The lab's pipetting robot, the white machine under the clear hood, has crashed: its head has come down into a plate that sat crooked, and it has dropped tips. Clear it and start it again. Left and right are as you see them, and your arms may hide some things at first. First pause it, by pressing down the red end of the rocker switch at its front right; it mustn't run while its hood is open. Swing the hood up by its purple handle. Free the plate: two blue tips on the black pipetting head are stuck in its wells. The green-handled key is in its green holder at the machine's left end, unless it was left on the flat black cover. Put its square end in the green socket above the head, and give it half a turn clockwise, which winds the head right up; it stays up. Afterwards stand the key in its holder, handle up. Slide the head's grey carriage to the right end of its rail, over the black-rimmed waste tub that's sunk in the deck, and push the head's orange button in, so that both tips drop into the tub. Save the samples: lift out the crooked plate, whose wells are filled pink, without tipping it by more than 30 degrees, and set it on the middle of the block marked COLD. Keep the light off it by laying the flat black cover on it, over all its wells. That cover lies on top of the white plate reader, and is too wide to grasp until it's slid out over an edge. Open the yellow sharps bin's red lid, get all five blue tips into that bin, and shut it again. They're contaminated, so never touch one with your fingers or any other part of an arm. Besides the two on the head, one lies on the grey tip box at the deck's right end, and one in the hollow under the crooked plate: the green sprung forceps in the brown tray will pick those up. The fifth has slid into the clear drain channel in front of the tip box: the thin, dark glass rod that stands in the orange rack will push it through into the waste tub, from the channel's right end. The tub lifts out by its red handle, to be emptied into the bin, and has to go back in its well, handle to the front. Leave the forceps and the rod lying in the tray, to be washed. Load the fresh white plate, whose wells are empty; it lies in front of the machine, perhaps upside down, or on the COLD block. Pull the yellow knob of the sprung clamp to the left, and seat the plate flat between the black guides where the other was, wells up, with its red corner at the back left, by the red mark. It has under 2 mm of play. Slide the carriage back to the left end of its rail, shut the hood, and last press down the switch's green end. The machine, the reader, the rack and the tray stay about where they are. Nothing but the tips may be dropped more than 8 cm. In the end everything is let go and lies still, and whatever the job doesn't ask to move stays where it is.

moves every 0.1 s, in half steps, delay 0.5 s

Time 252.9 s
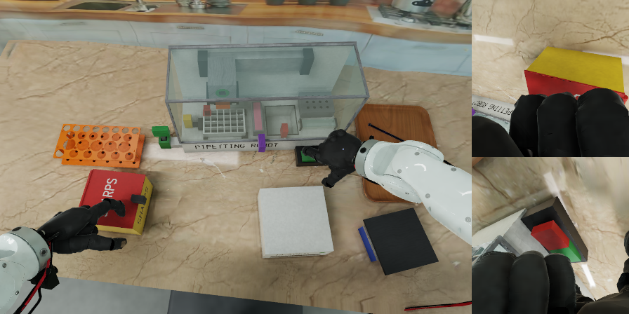C565 R559683332495599490545494411069e611595245 L441664284567572480476546585063e394603183

R495438472502498500507
R497478494
hold
hold
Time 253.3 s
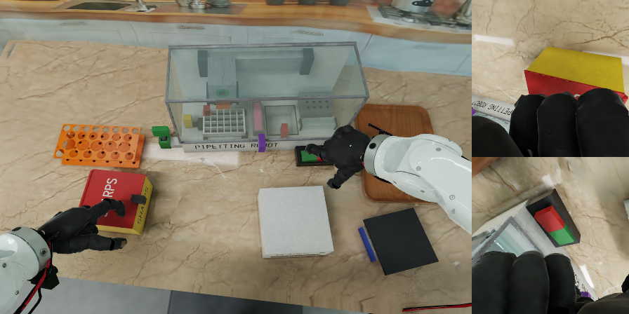C565 R559670327496599489545492411078e616590240 L441664284567572480476546585063e394603183

hold
hold
hold
hold
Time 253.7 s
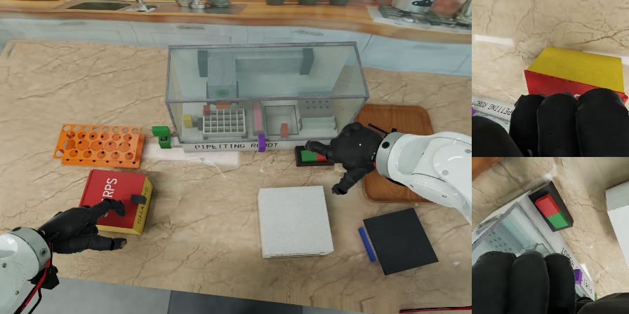C565 R558660323496599490545493411089e620585235 L441664284567572480476546585063e394603183

hold
hold
hold
hold
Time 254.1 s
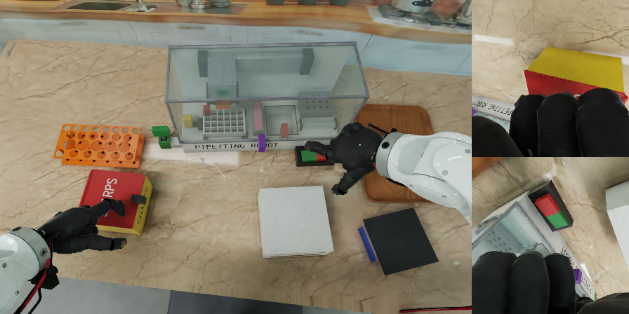C565 R558660323496599490546493411089e620585235 L441664284567572480476546585063e394603183

hold
hold
hold
hold
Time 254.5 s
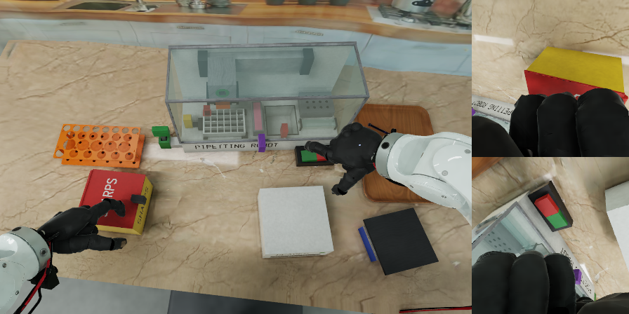C565 R558660323496599490546493411089e620585235 L441664284567572480476546585063e394603183

done
